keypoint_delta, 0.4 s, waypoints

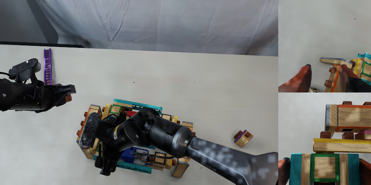R -98 594 212, -48 87 10, 21 0 98, 79. L -219 518 323, 23 85 48, 93 -33 14, 35. Camera 758, 0 83 55, 100 0 0

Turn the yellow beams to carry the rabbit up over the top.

R504467510505499539489500461 L500500501500500498500500499
